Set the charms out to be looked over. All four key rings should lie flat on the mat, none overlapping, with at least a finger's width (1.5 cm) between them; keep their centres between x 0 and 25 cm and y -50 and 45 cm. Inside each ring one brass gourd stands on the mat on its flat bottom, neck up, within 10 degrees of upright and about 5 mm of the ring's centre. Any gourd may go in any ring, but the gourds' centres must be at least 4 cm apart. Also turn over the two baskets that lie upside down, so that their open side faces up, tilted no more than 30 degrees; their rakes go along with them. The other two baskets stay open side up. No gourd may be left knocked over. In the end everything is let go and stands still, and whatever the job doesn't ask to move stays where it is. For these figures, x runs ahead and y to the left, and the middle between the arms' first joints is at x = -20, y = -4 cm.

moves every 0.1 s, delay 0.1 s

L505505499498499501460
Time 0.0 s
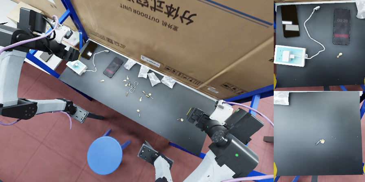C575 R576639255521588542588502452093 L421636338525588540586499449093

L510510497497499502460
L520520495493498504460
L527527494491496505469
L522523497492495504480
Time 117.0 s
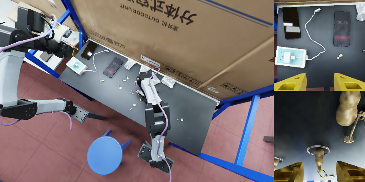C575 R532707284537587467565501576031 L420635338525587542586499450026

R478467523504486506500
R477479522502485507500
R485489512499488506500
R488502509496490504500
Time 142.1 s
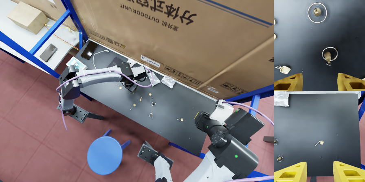C575 R576638255523588542588500452025 L493698309504600503577499436034

L502512492497499504500
L502513492497500504500
L501511493497500504500
L500508494498500503500
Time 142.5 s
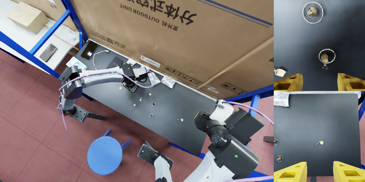C575 R576638255523588542588500452025 L494700308503600501577499436034

L500506495498500503500
L500505495498499503500
L500505495498499503500
L499506494498500503500
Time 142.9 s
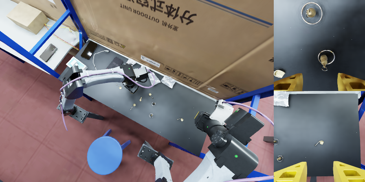C575 R576638255523588542588500452025 L495700308503600501577498436034

L497506494498500503500
L496504495498500503500
L495502497
L495501499
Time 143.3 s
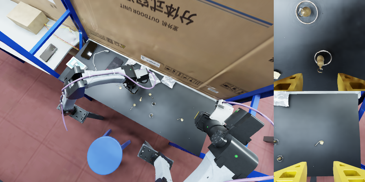C575 R576638255523588542588500452025 L495702306501600500577499436034

L497500500
L498500500
hold
hold
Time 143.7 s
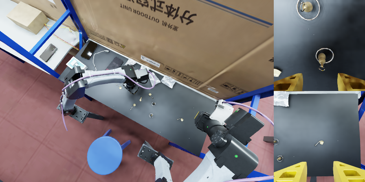C575 R576638255523588542588500452025 L494702306500600499577499436034

hold
L500504501
L500508501
L501512500
L501515499
L502517499
L502518499
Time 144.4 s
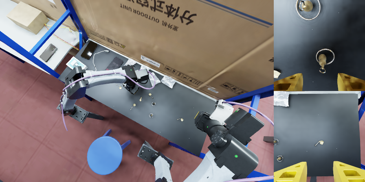C575 R576638255523588542588500452025 L494704306499600499577500436034

L503516499
L503514499
L503514499
L502514499
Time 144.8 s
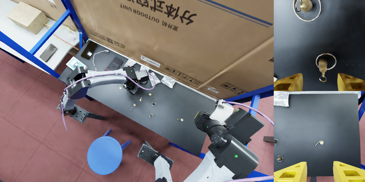C575 R576638255523588542588500452025 L494706306499600499577500436034

L502514499
L502513499
L502511499
L502509499
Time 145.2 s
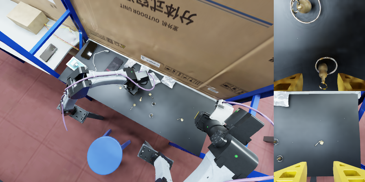C575 R576638255523588542588500452025 L494708306499600499577500436034

L502508499
L502507499
L501507498
L501507498
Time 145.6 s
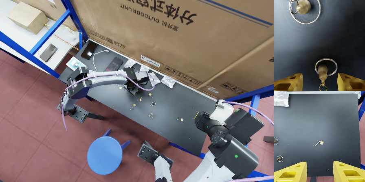C575 R576638255523588542588500452025 L494709306499600499577500436034

L501505499
L502502500
L502501500
hold
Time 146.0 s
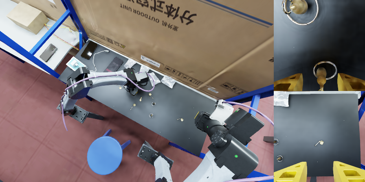C575 R576638255523588542588500452025 L495710306500600499577499436034

hold
hold
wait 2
L499499500500500500495
L499499500500500500495
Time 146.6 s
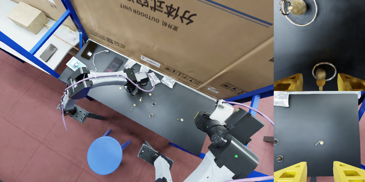C575 R576638255523588542588500452025 L495711306500600499577499436033

L500499500500500500494
L500498501500500500494
L501498501500500500494
L501499501500500500494
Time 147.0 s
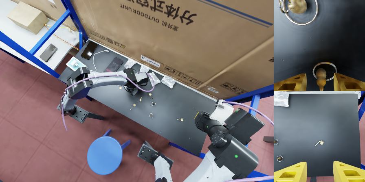C575 R576638255523588542588500452025 L494711306500600499577499436024

L501498501500500500494
L501498501500500500494
L501498500500500500494
L501498501500500500494
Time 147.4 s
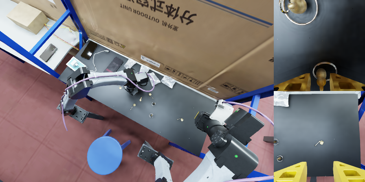C575 R576638255523588542588500452025 L494711306500600499577499436016

L501498501500500500495
L500498500500500500495
L499499500500500500495
L499500500500500500495
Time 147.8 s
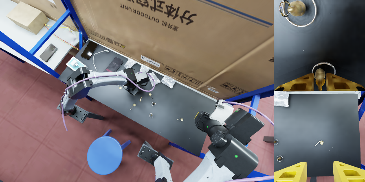C575 R576638255523588542588500452025 L495710306501600499577499436009

L499500500500500500495
L499500500500500500495
L498495500500500501507
L498489500
L500488500
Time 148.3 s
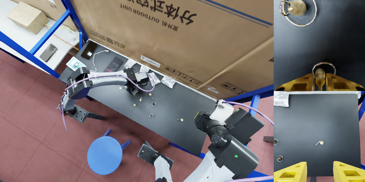C575 R576638255523588542588500452025 L495710306500600499577499436008

L503488500
L502494500
L500501499
L499505499
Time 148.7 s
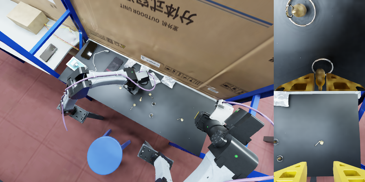C575 R576638255523588542588500452025 L495708306500600499577499436009

L499507499
L499509499
L499509499
L499509499
L499509499
L499509499
L500508499
L501505500
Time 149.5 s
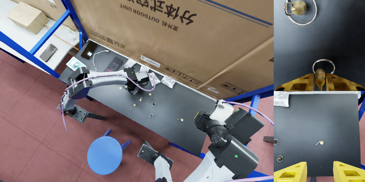C575 R576638255523588542588500452025 L495709306499600499577500436009

L502501500
hold
hold
hold
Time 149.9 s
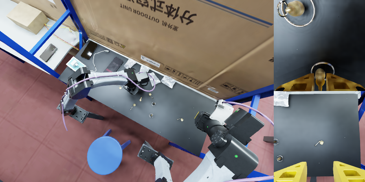C575 R576638255523588542588500452025 L495710305500600499577500436009

hold
hold
L501500500
L502500499
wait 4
